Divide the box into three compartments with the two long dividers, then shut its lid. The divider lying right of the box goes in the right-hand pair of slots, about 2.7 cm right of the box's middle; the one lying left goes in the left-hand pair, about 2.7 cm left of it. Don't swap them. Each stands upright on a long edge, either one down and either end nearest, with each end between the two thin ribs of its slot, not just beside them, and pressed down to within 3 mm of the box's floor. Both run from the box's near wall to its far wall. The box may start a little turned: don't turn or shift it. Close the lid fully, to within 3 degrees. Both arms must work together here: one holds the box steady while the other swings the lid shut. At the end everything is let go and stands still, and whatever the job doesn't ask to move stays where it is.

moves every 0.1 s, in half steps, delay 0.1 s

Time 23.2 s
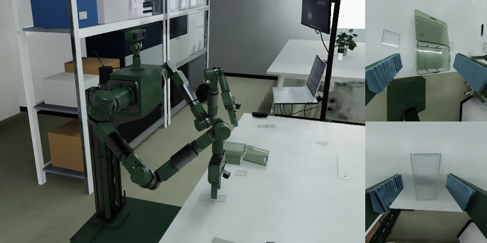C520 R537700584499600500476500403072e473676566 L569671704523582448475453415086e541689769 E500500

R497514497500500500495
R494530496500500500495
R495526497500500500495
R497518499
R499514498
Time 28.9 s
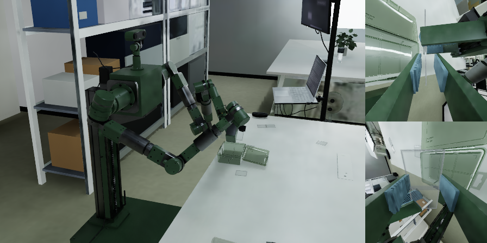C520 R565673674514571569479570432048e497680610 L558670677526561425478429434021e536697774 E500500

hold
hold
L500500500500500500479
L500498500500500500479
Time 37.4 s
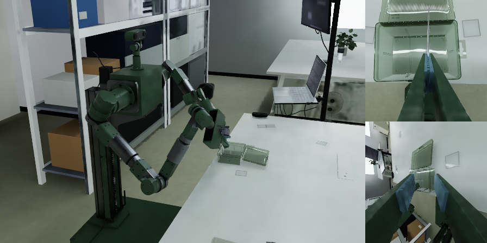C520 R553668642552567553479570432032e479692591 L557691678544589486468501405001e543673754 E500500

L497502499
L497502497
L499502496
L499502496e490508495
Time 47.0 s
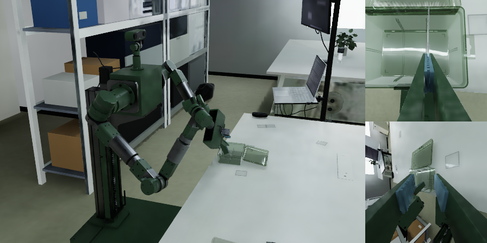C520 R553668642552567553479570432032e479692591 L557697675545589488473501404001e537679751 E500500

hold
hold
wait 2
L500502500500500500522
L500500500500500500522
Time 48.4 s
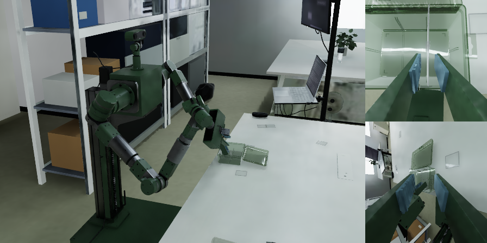C520 R553668642552567553479570432032e479692591 L557697675545589488474501404022e535680751 E500500

L511444515
L521440533
L540442558500498500508
L553444579500498500508
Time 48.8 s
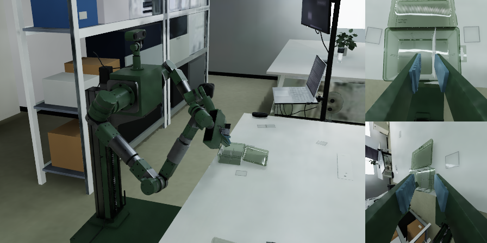C520 R553668642552567553479570432032e479692591 L560686681544589488473501404025e539676751 E500500

L562468593501496508508
L564492599502494514505e560490579
L564502601502492514506e561490590
L567506602502492514505
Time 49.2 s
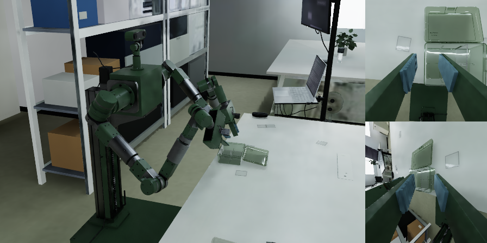C520 R553668642552567553479570432032e479692591 L573681700538592491476500403037e549674764 E500500

L567508602502494514506
L566508600502494514505e544488597
L566508600502492514507e545480605
L568506604502492514506
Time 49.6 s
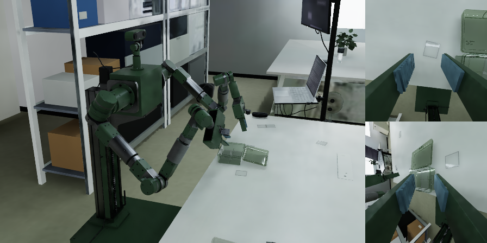C520 R553668642552567553479570432032e479692591 L587683722528596494480500402046e558673783 E500500

L565506603502492514506
L564508601502492514505e527472601
L565508603502492512506e527462609
L568506606502492512505
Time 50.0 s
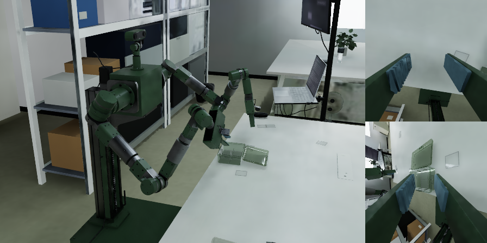C520 R553668642552567553479570432032e479692591 L600685743518598496486499401056e564669802 E500500

L565506601501494515506
L562506600501492515505
L562506600502492514507e511450572
L561506596502494514505e511446566
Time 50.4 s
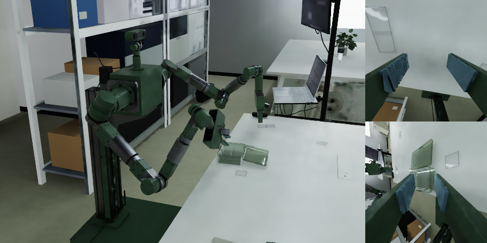C520 R553668642552567553479570432032e479692591 L614686765507600498491498400065e566662818 E500500

L553512584501494510500
L543518566502494508500
L534524552
L529526545
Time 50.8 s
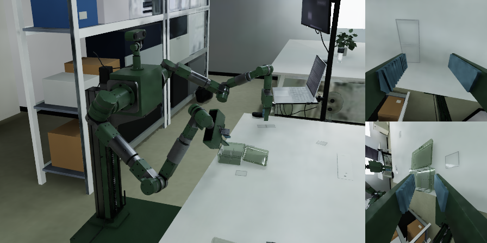C520 R553668642552567553479570432032e479692591 L625690781500600499494499400069e567656828 E500500

L526534542
L525538538
L519534532
L515528527
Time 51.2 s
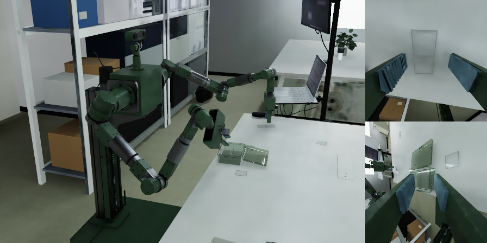C520 R553668642552567553479570432032e479692591 L631696790500600499494499400069e567656831 E500500

L509514514
L501502504
hold
hold
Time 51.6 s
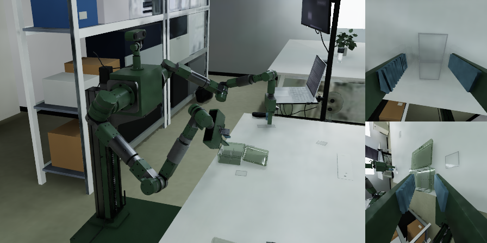C520 R553668642552567553479570432032e479692591 L632699793500600500494500400069e566657833 E500500

L499512496500502500500
L497524490500506500500
L494526489
L495524491500504500500
L499516496500504500495
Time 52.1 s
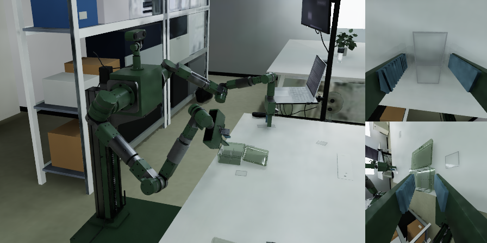C520 R553668642552567553479570432032e479692591 L632703791500600499492499400069e565659833 E500500

L499510498500502500495
L500510500
L500510500
L500504500
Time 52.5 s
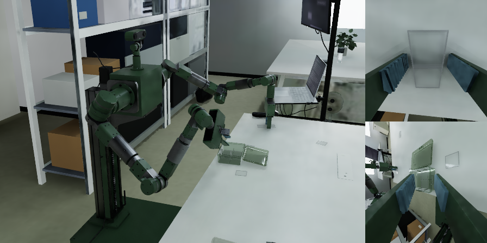C520 R553668642552567553479570432032e479692591 L632706791500600499490499400064e565660833 E500500

hold
hold
hold
L500500500500500500475
L500500500500500500475
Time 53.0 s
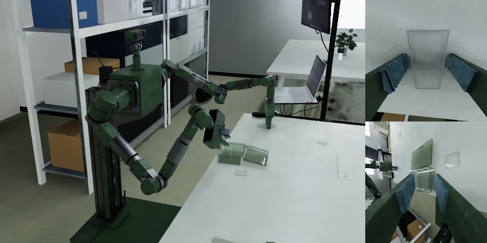C520 R553668642552567553479570432032e479692591 L632706791500600499490499400057e565660833 E500500

L500500500500500500491
L500500500500500500492
L500500500500500500492
L500500500500500500492
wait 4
R499500503 L500480500
R500500506 L499462498
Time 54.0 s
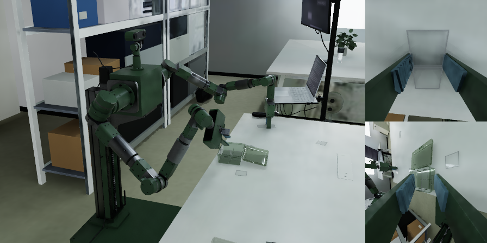C520 R553668642552567553479570432032e479692592 L631706791500600499490499400048e565660833 E500500

R502498512 L486448475489502504490
R503498516499500498500 L472438452477504506490
R502498520 L465428438471506507490
R503498522499502498500 L460422429469508508490
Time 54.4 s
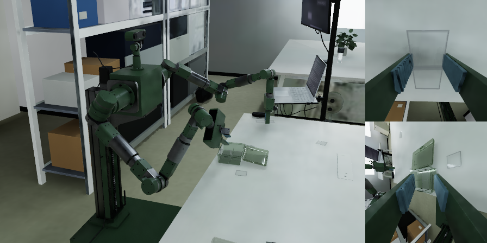C520 R554667644553567553479570432032e480692593 L627695784497599488488488402048e566658832 E500500

R504498526 L452428419468508506490
R504498530499502498500 L449438414466506507490
R503496535499502496500 L445456409475506506490
R504496537 L442470405482504504490
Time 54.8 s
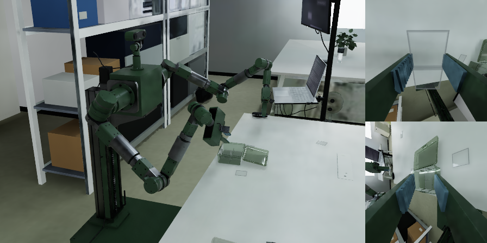C520 R555667650554566551479570432032e481693596 L617680766491593465484464408048e566659828 E500500

R505496541501502497500e512506538 L440482400484504503490
R506496544501504496500e512508542 L439492398487504504490
R506494544499502496495 L439496398487504504490
R505496542499502496495 L440496400484504503490e491528459
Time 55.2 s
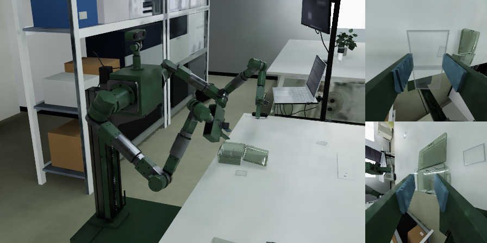C520 R556666659557565550479570432030e484694603 L604677745487588455483453413048e565665818 E500500

R505496541 L440496400484504503490e490528455
R504498539499502498500 L439496402487504504490
R505496534 L438496400487504504490
R504496532499502496500e507502535 L439496398484504503490
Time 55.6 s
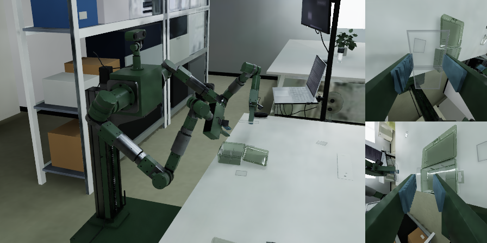C520 R557667666559564549479570432028e485694608 L593676726484583447482445419048e563671809 E500500

R503496528e505504536 L438496398484504503490
R502498527 L438496398487504504490
R504498524 L442496405487504504490e473528429
R502498520499502498500 L447496414488504502490e470526434
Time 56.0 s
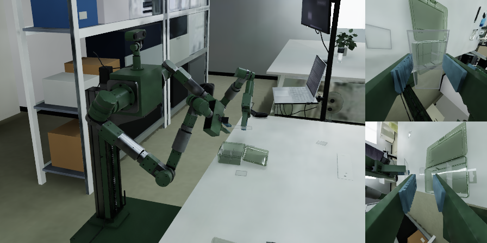C520 R558665673561563548480570432028e487694614 L579675701480576438482435427048e558678795 E500500

R502498518 L456496430490502503490
R501498516 L468496445492502502490
R500498513 L478498463494502502490
R501498510e499504521 L484498478
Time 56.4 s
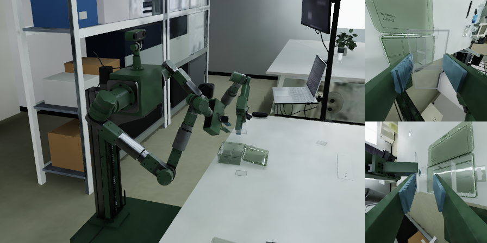C520 R558666676561563547480570432028e488694617 L570675687478571433481429432048e554681785 E500500

R502498506e498504520 L492500490
L499500496
hold
hold
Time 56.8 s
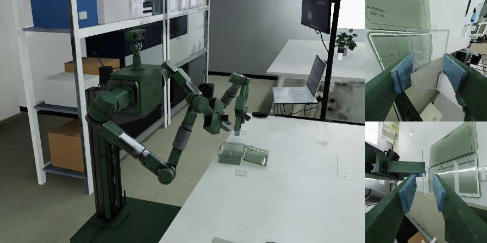C520 R559665678562563547481570432028e488694619 L569675685478570432481429432048e553682783 E500500

hold
R504510511499500498495
R509520522499498496495
R508522525
R508522525
R507518521
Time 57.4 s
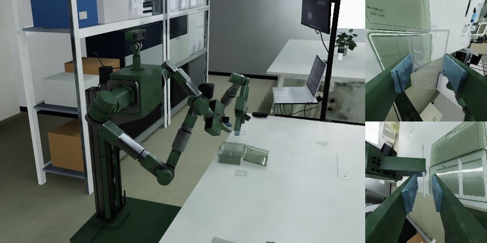C520 R560668681563562547482570431023e486696620 L569675685478570432481429432048e553682783 E500500

R506516517
R505516515500500500495
R503516516500500500495
R501508508
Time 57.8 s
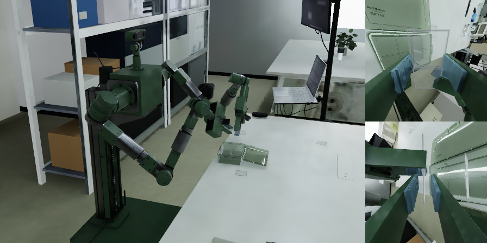C520 R561672685563562547482570431020e485698623 L569675685478570432481429432048e553682783 E500500

hold
hold
hold
R501500502500500500481
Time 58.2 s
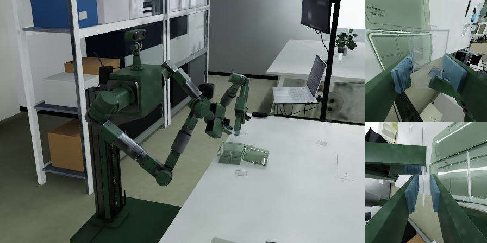C520 R562673686562562547482570431019e484699623 L569675685478570432481429432048e553682783 E500500

R501500502500500500481
hold
hold
hold
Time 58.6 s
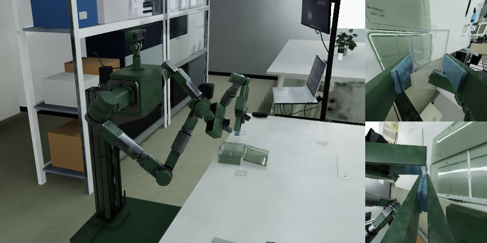C520 R562673686563562547482571431001e484699623 L569675685478570432481429432048e553682783 E500500

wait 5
L500498500498500501518
L498498501498500501518
L500500500500500500508
hold
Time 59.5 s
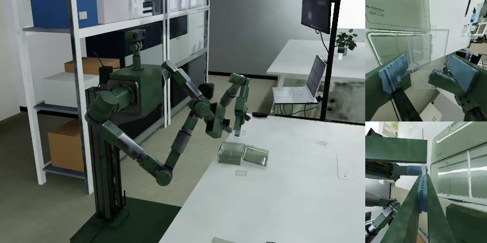C520 R562673686563562547482570431001e484699623 L569675685478570432482429432065e553682784 E500500

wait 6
L502494506
L504488511
L506482517
L507476521
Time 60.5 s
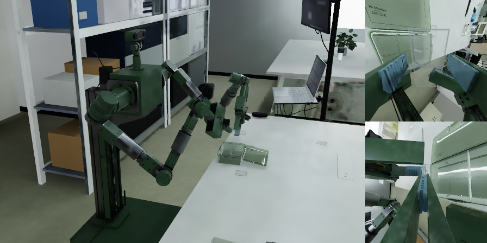C520 R562673686563562547482570431001e484699623 L569674686477570432482429432065e553682784 E500500

R499500498494498500499 L507474529
R499502496486498502499 L510474537
R500504494477500506499 L512484549499500498491
R499506492469500508499 L512492557499498498491
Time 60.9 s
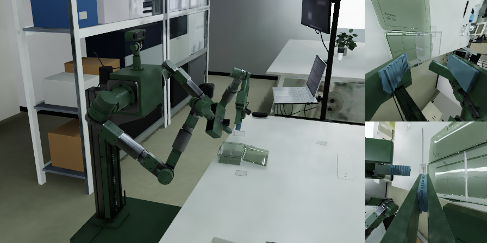C520 R561674685561567543481565426001e487696623 L571669693477570432481429433062e556680788 E500500

R499504490459500509499 L511502560502498499488
R498506488453498511499e552438529 L510506558501498497490
R499504490453498511499e546442538 L509506554499498498490
R497506490451500512499 L508506550500498500492
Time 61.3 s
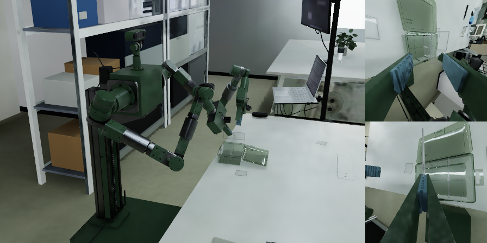C520 R561676683556580523478541411001e496686625 L573668704479570432481429432049e556681795 E500500

R498504492455498510499 L505506542500498500491e492514521
R498504494459498509499 L506506538499500498493e493512517
R498508494470500506499e511478534 L504504532499500498494
R499512496480500504499e500498532 L505504528
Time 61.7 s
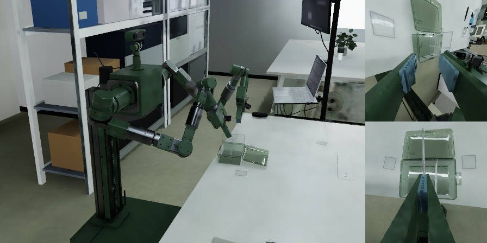C520 R560678681548587493477504403001e504674631 L575669715481570431481429432035e555684802 E500500

R499524504490500503499 L502502520
R501530510 L501502516
R500518506 L501502508
Re494508508
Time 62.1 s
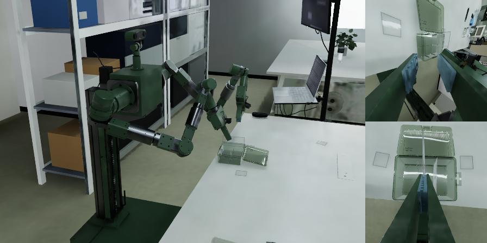C520 R560683682547587487477497403001e504675635 L575670719481570431482429432032e555685805 E500500

Re496504508
hold
hold
hold
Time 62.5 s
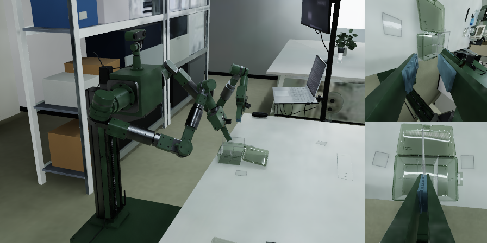C520 R561683682547587486477497403001e503676636 L575670719481570431482429432032e555685805 E500500

R499500503
R497502505
R497504505
R497504505
R499502503e491512518
R499502504e490514522
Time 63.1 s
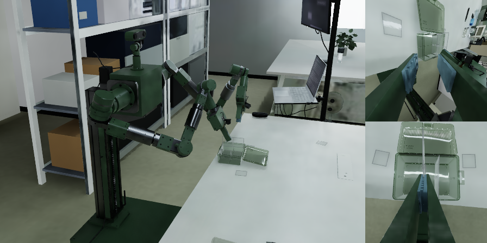C520 R560684683547587486477497403001e503676637 L575670719481570431482429432032e555685805 E500500

R496504508
R496504508
R497504505
R499502503
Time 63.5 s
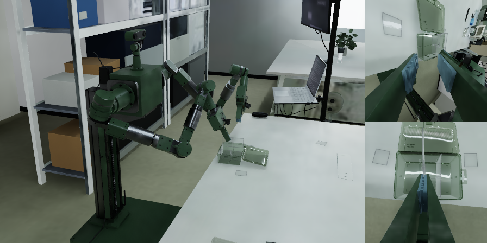C520 R560685684547587487477497403001e501678640 L575670719481570431482429432032e555685805 E500500

hold
Re495506510
Re495506510
hold
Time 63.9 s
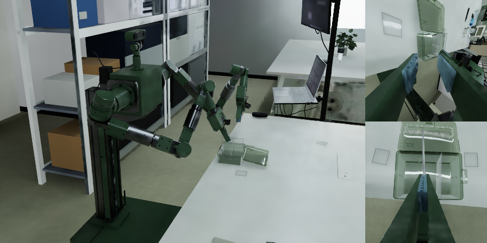C520 R560685684547587486477497403001e501679641 L575670719481570431482429432032e555685805 E500500

hold
hold
R499504504
R500510506
R500510506
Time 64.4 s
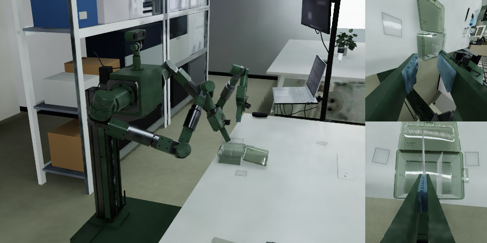C520 R560685685546588486477497403001e500680641 L575670719481570431482429432032e555685805 E500500

R499506504
R499506503
R499508503e490512514
R499508503e488514514
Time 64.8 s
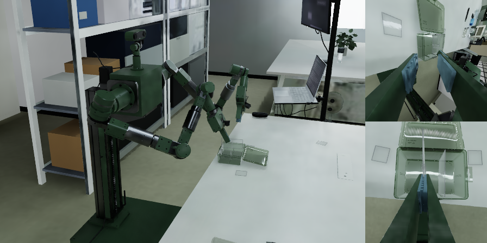C520 R559687686547587486477497403001e500681642 L575670719481570431482429432032e555685805 E500500

R499508503
R501508502
R501504502
R501504502
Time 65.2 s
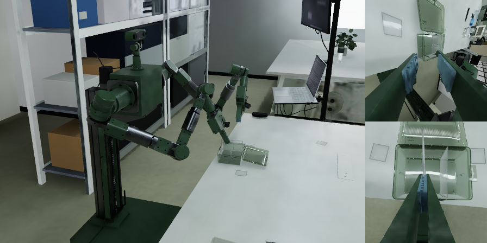C520 R559689686547587487477497403001e498683643 L575670719481570431482429432032e555685805 E500500

R501506502
R499506503
R499506503
R498506501e491510511
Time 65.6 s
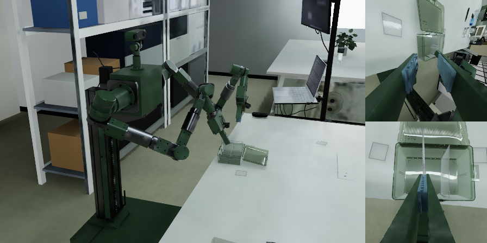C520 R559690687547587487477497403001e497684643 L575670719481570431482429432032e555685805 E500500

R500504500e491510511
R499504504
R500504506
R502502506500498500499
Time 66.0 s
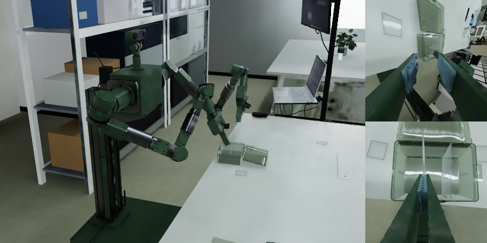C520 R559691687547587486477497403001e496685645 L575670719481570431482429432032e555685805 E500500

hold
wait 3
R502500499
R504502499
R504502501
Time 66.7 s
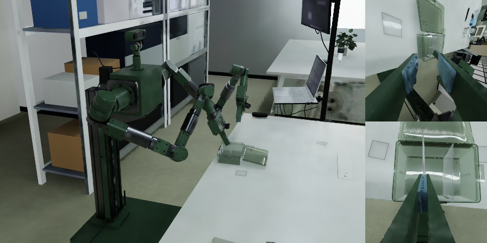C520 R560691688547587487478497403001e496685645 L575670719481570431482429432032e555685805 E500500

R505500503
R504500501
R506500500
hold
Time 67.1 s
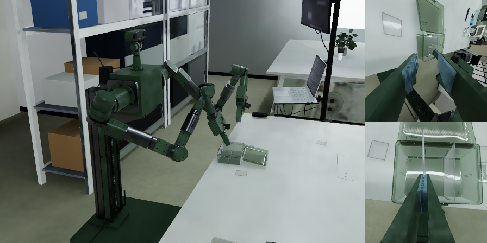C520 R560692688547588487478497403001e496685645 L575670719481570431482429432032e555685805 E500500

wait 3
R501500502
R501500502500504500499
R501498502
R501498504500504500499
